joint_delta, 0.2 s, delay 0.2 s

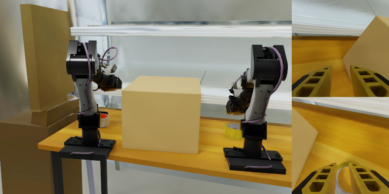R joints -5 57 26 -19 -20 -11, 268 -275 101, 62 30 -72, 29 -95 -14, 21. L joints 13 57 35 -17 38 6, 300 275 189, 74 -46 -49, -36 -89 30, 29. Camera -970 -60 461, 96 15 -24, 15 -99 1

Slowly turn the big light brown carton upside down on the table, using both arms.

R548572411837355552489 L483617378874642472484
